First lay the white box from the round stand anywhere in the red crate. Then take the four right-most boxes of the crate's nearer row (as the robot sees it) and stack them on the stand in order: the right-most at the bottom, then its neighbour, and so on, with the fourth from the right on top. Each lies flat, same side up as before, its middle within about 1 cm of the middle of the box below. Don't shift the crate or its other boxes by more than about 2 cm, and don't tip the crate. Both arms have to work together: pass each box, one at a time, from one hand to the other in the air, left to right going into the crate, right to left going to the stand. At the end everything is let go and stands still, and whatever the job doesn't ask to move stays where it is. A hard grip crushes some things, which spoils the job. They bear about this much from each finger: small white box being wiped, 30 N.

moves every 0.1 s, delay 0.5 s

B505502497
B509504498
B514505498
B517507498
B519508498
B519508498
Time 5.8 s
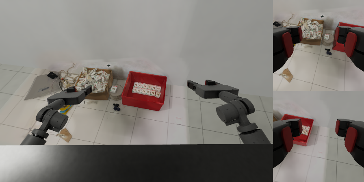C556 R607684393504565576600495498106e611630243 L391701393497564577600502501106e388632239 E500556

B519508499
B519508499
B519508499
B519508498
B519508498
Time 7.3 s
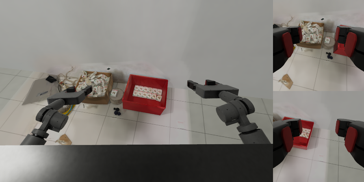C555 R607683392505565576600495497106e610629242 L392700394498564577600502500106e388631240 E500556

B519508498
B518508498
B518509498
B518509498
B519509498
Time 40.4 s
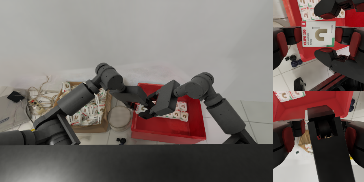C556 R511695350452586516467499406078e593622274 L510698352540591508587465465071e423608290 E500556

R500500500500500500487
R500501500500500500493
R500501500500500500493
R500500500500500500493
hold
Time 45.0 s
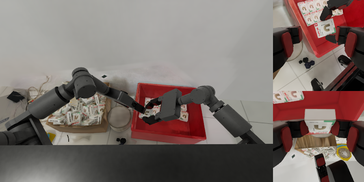C556 R515714351442580514475499403048e605624271 L496692351546588514576469443106e395613291 E500556

R502512501501498503490 L489505501505506499500
R503514501501498503490 L487507501505506499500
R502514501 L487507501505506498500
R501509502500499502490 L491505501503504499500
R501509501 L491505501503504499500
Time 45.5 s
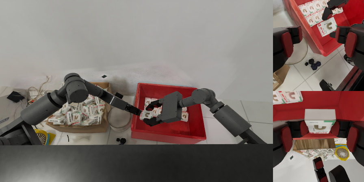C556 R517721351439578513478499402048e605624272 L490695351549585516570472434106e388616286 E500556

R502511502501499502490 L489505501505505498500
R503514501501498503490 L487507501505506498500
R503514501501498503490 L487507501505506499500
R500508502 L491504501503504499500
R500508502500499502490 L491505500503504499500
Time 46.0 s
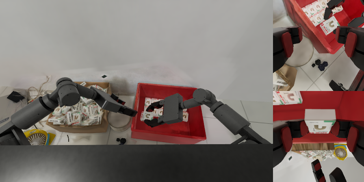C556 R518727351436576511481499402048e605622274 L484698353553583519563477426106e380617282 E500556

R502511501 L489506501505505499500
R502512503501499502490 L487507501505506499500
R502513502501498503490 L488506501505506498500
R499507503 L492504502503504498500
R500509503501499502490 L491507501503504499500
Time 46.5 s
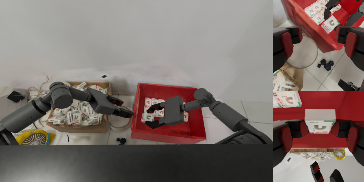C556 R520734351433573510484499401047e603620280 L479700353557580520555482418106e372617278 E500556

R502511502501498502490 L489505501505506499500
R503516500501498502490 L487507502505506499500
R503516501501498502490 L487508501505506498500
R502511500 L492505501504504499500
R502510501500499502490 L491506501503504499500
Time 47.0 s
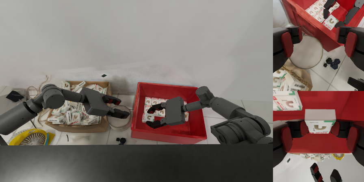C555 R521737352430571510486500401047e600613290 L473700353560577520546487412106e365616275 E500556

R502512502500499503490 L489506501504505498500
R503516502500498503490 L488507502505506498500
R504516501500497502490 L487507502505506499500
R502511501 L491505501504504499500
R501511499 L493505501503503499500
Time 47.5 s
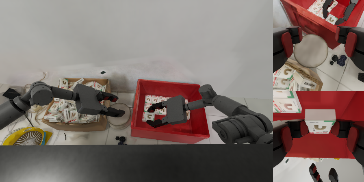C556 R521732353427568509489501401047e601611292 L467692354564574521537494407106e357611274 E500556

R499513496 L493505500503504499500
R499513496e502516495 L493503500503504499500
R500514496 L493504501502503499500
R500513495 L494503501502503499500
R500511497 L495504501502503499500
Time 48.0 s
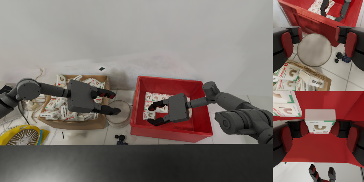C556 R526729350425566507491501400047e607609291 L466686352568571520528500404106e355608270 E500556

R500509498 L495502500502502500500
R500509498 L496502500502502500500
R500509498 L496503501
R500506498 L497502501501501499500
R500505499
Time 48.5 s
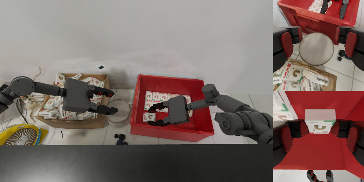C555 R524728350425566506492500400047e605608293 L461680354570569519523504403106e351603272 E500556

R500506500
R500504500e503508498
R500505501 L499502499
R500505499
R500504500
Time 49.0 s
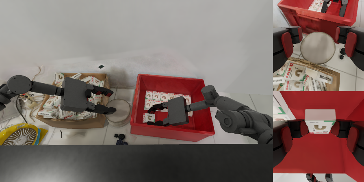C555 R523729347425566506492500400047e606607291 L459678352571567520520507402106e350601268 E500556

R500504500
R500504501e503507497
R500504501e503507497
R500504499
hold
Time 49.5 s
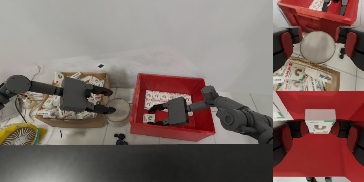C556 R523730349425566507492500400047e604609292 L457678355571568519519507402106e348601272 E500556

R502500500500500501540
R503498500500500501540
R504498501500500500540
R503498500500500500527
R503498499500500500519
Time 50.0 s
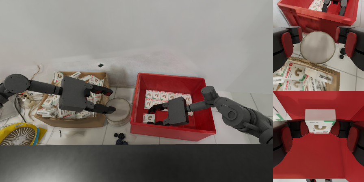C556 R523731349425566506492500400047e605609292 L458676355571567519519507402106e348601272 E500556

R503497499
R501499500e494508489
R500500500e492509488
R499501496
hold
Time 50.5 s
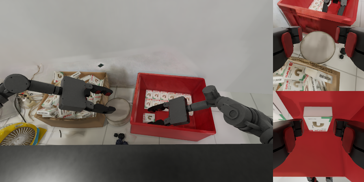C556 R524730349424565506492500400105e606609292 L457676355571567519519507402106e348601272 E500556

Re500496502
Re500495503
hold
hold
hold
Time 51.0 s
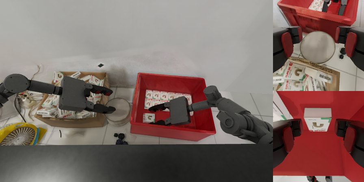C556 R525729349425565507491500400106e604612288 L457676355571567519519507402106e348601272 E500556

hold
hold
hold
hold
Re499503497
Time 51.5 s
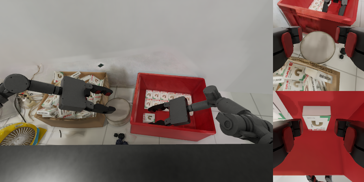C556 R524729349424565506492500400106e604612289 L457676355571567519519507402106e348601272 E500556

R501499500500499499500e497504496
R503498498499498497500e495504495
R503495497498497495500e492505493
R503493496497497494500e489506492
R505491497497497492500e487507491
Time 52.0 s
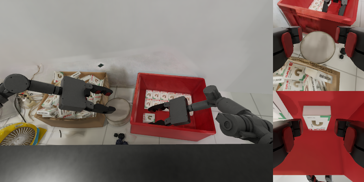C556 R525729349424565506492500400106e604612289 L457676355571567519519507402106e348601272 E500556

R507490497497498490500e486507490
R507487498498499489500e485508488
R509484498498501489500e484508488
R510481500498503489500e484507488
R510480502499504489500e485506489
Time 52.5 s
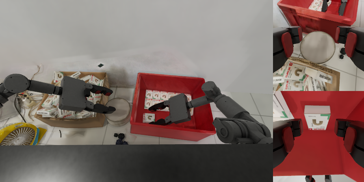C556 R526726349428570503495498400106e601614286 L457676355571567519519507402106e348601272 E500556

R509478503500506491500e486505488
R508479503501507492500e488505488
R507481503501507493500e490504491
R506485502500505495500e492502494
R506492502500504498500e495501497
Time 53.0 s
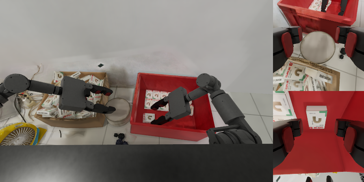C556 R530717349444583500493495400106e593617280 L457676355571567519519507402106e348601272 E500556

R505498502e498502497
R504500502
R503501501
R503501501
R504500502
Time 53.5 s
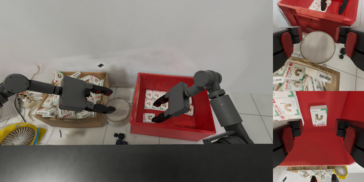C556 R532707350454589505484498401106e588619275 L457676355571567519519507402106e348601272 E500556

R504501501
R502501501
hold
R507504501500500498500e501499503
R525515504498500492500e506495511
R551527508496501485500e512489521
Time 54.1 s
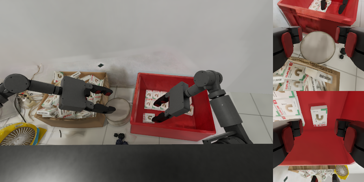C556 R532706350454589506483498401106e588619275 L457676355571567519519507402106e348601272 E500556

R578532514495502479500e516484527
R599529517495504475500e519480530
R611520517496505474500e519479528
R611510514497506476500e518480524
R595502511498506480500e514483518
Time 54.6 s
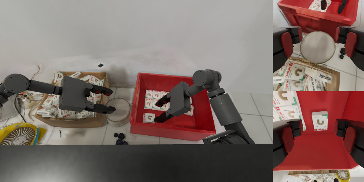C556 R539710350461592504482497402106e589618278 L457676355571567519519507402106e348601272 E500556

R561498507499505488500e509489512
R525499503500502495500e504496505
R504500500
hold
hold
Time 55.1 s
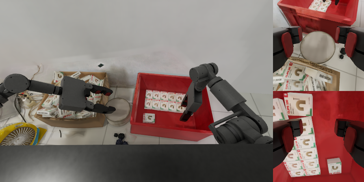C556 R590721357503600498473498404106e597608291 L457676355571567519519507402106e348601272 E500556

hold
hold
R499506500
R498512500
R497515500
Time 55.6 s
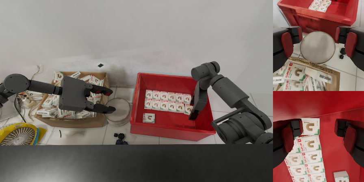C556 R602721358511599497470501405106e600606293 L457676355571567519519507402106e348601272 E500556

R497515498
R498508500
R499506500
R499507499
R498507500
R498507500
R499505500
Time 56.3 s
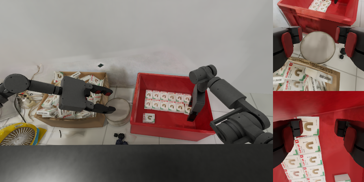C556 R601726358511599497470501405106e598605293 L457676355571567519519507402106e348601272 E500556

R500503500
R496504489
R498499487
R500501482e512514486
R500502486e510509490
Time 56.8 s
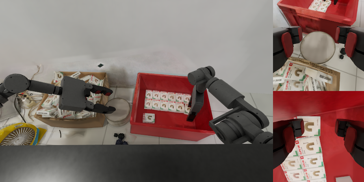C556 R601728359512599498470501405105e597605294 L457676355571567519519507402106e348601272 E500556

R500502485
R500501486
R500502485
R499501487
R499501488
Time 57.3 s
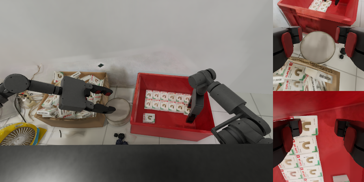C556 R599728355510599499470502405106e600610289 L457676355571567519519507402106e348601272 E500556

R500501489
R500501490
R500501491
R500501492
R500501492
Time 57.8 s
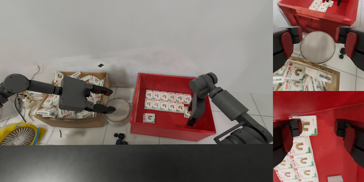C555 R599728349510599499471502404106e602614283 L457676355571567519519507402106e348601272 E500556

R500501495
R500501497
hold
R500494499
R500489499
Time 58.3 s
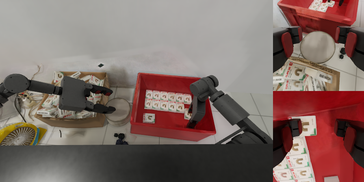C555 R598728345510599499471502404106e603617280 L457676355571567519519507402106e348601272 E500556

R501487498
R500490500
R501496500e505498503
Re505498502
hold
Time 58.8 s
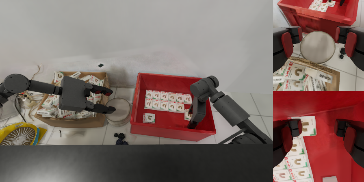C555 R599727343511599498471501404106e604617279 L457676355571567519519507402106e348601272 E500556

hold
hold
R500501505e500496506
R501502517499499501500e498489516
R503502530e496480527
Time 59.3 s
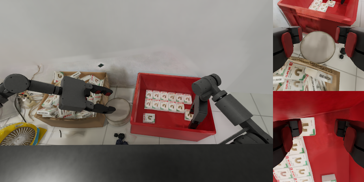C555 R599724342511599497470500405106e605617280 L457676355571567519519507402106e348601272 E500556

R508499537501500500500e496475530
R511497535e497476526
R508497523502500499500e498483517
R503498511e500494506
hold
hold
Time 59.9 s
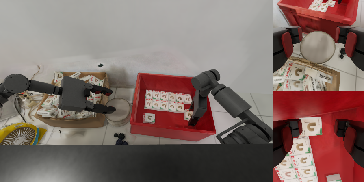C555 R601725351510599496471500404106e604612286 L457676355571567519519507402106e348601272 E500556

hold
hold
R497504496499497502500
R495508493499493504500
R495508493500494504500
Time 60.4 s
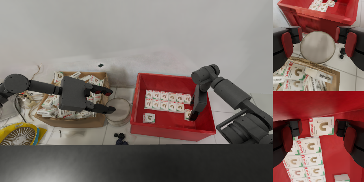C555 R603724359511599498471502404106e604606292 L457676355571567519519507402106e348601272 E500556

R499511496500497502500
R500513499
R500510500
R499509500
R499510500
R500510500
R500506501
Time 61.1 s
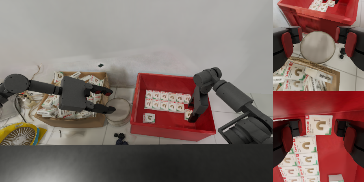C555 R602728356507600498478500402106e606608290 L457676355571567519519507402106e348601272 E500556

R500502501
hold
R500501500500500500460
R500501500500500500460
R500500500500500500460
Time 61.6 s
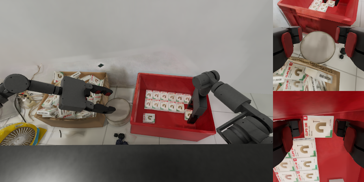C555 R602733356507600498478500403106e604608291 L457676355571567519519507402106e348601272 E500556

R500500500500500500460
R500501500500500500460
R500501500500500500460
R500500500500500500460
R499494500
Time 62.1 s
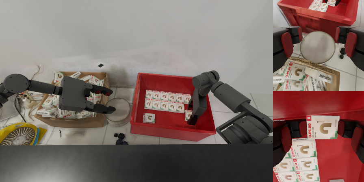C555 R602733356507600498478500403059e604607291 L457676355571567519519507402106e348601272 E500556

R500488500
R500486500
R501487499
R501487499
R501487500
R501493500
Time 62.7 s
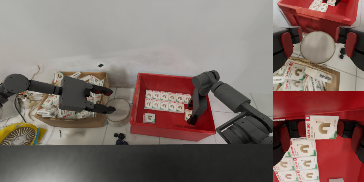C555 R601732357506600498478500402058e604607291 L457676355571567519519507402106e348601272 E500556

hold
hold
hold
hold
R497500500e499500500
